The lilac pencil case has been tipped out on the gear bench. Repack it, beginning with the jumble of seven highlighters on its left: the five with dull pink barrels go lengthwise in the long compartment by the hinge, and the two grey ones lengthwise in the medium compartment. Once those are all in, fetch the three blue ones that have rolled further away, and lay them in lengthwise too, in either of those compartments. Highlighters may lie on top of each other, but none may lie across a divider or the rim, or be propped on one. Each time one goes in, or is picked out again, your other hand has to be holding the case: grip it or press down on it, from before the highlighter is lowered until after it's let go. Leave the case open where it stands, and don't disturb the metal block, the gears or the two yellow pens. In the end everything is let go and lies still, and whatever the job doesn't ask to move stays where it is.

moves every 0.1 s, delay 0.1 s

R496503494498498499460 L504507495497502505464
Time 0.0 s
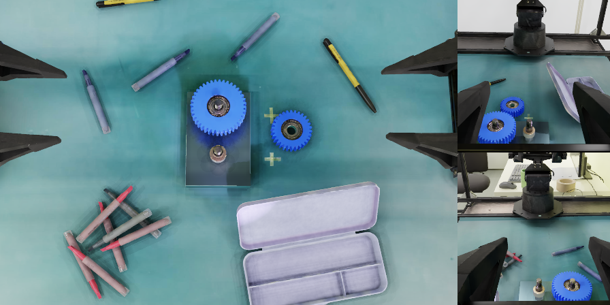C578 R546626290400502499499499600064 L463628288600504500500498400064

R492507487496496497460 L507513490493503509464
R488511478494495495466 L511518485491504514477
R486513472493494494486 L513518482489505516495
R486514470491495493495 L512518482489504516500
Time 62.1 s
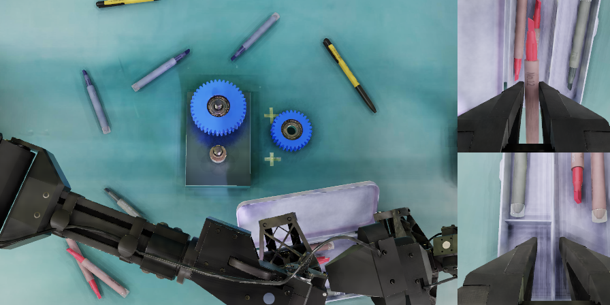C578 R554699247433573486480500598016 L530680247517598510519507402010

R501503503 L508518499499504498491
R501503503 L504517499
R501503503 L501519498
R501503503 L500519499
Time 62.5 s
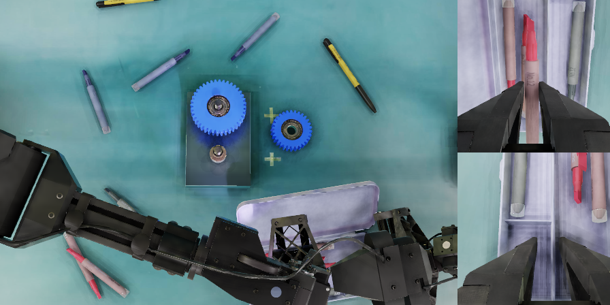C578 R554699247433573486480500598016 L532686246519598508515505401010

R501503503 L499516500
R501503503 L499511499
R500503503 L499509499
R501503503 L499510499
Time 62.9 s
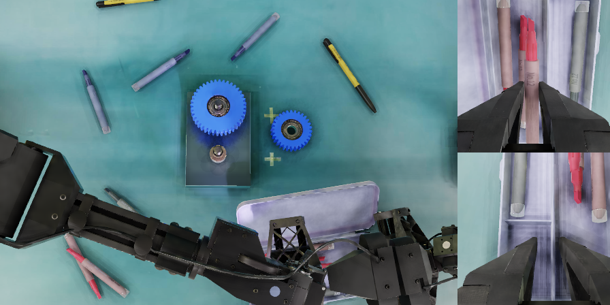C578 R554699247433573486480500598016 L532690246519598508515505401010

R500503503 L499510499
R501503503 L500511499
R501503503 L500509499
R501503503 L499507498
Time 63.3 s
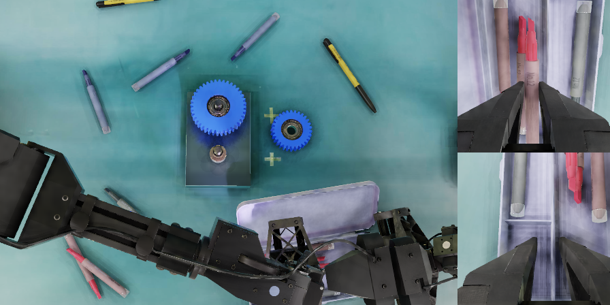C578 R554699247433573486480500598016 L532693246519598508515505401010

R501503503 L499503498
R501503503 L499502498
R501503503 L499502499
R501503503
R501503503
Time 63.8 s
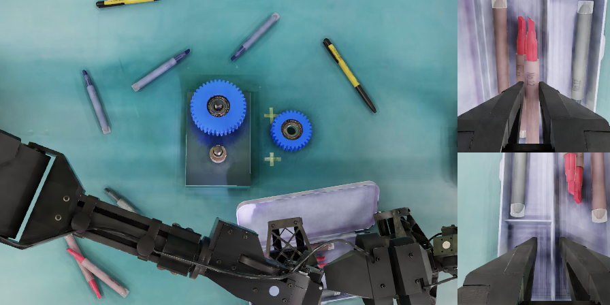C578 R554699247433573486480500598016 L532694246519598508515505401010

R501503503
R502504503
R501503503
R501503503
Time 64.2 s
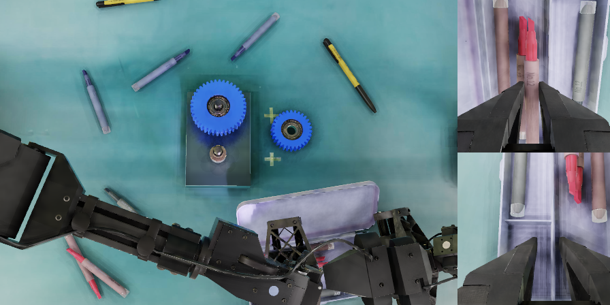C578 R554699247433573486480500598016 L532694246519598508516506401010

R500503503 L501498499
R501503503 L500499499500500500514
R501503503 L500499499500500500507
R500503503
R501503503
R501504503
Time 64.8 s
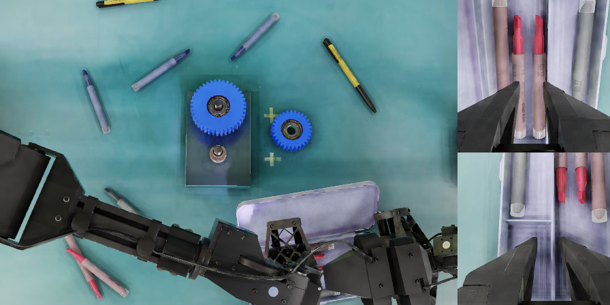C578 R554699247433573486480500598016 L532694246518598509515506401017

R501503503
R501503503
R501503503 L500482500500501500500
R501503503 L500463500500502499500
R500503503 L492461504499507499500
R501503503 L485460506498512498500
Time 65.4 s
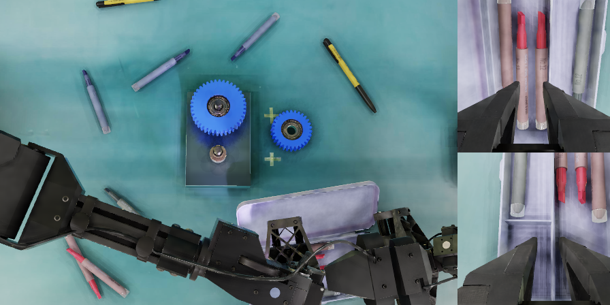C578 R554699247433573486480500598016 L530689246517598509513507401017

R501503503 L480469508497514497500
R501503503 L478482510498513497500
R501504503 L475490513498513497500
R501503503 L474494515498514497500
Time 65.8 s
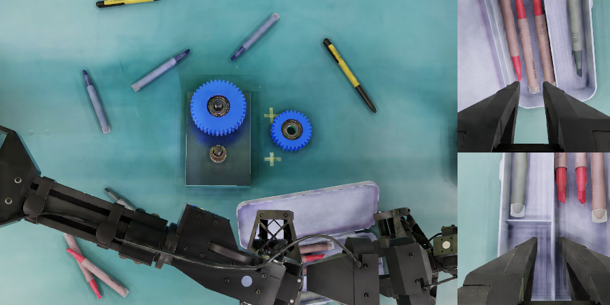C578 R554699247433573486480500598016 L523682248521598503495504400017

R501503503 L470495516498514498500
R501503503 L467497517497514498500
R501503503 L463497518497514498500
R500503503 L461499519498514498500
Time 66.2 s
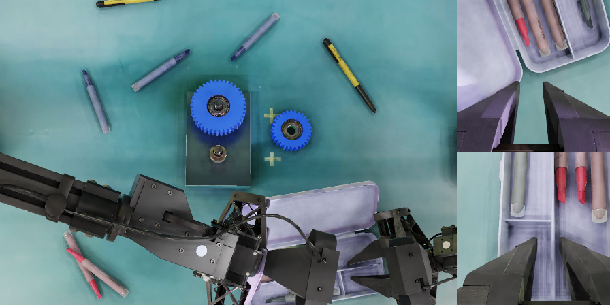C578 R554699247433573486480500598016 L511681252523597496476502403017

R501503503 L473500514498509499500
R501504504 L472500513498508499500
R501504503 L467502514498510499500
R501503503 L470501514498509499500
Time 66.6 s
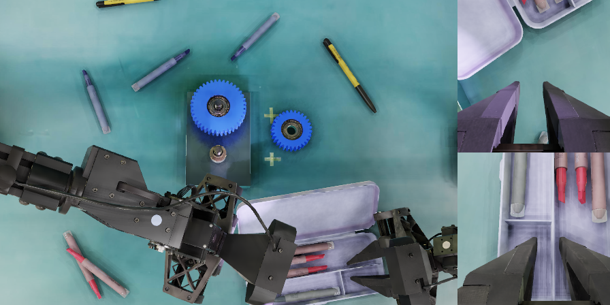C578 R554699247433573486480500598016 L501681256524597491462501407017

R501503503 L468503515498509499500
R501503503 L464504516498509500500
R501503503 L464505516499509500500
R501504504 L463505516499508500500
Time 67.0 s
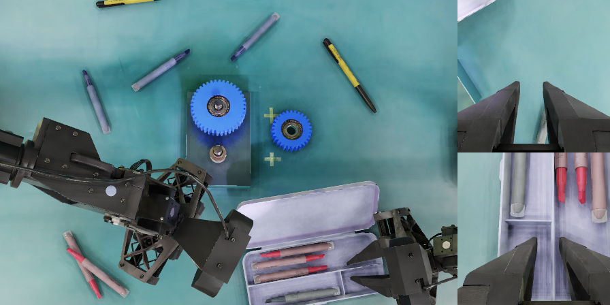C578 R554699247433573486480500598016 L490681260524596487451500413017

R501503503 L460506516499509500500
R501503503 L461507517498508500500
R501503503 L473506512498505501500
R501503503 L478512510499503501500
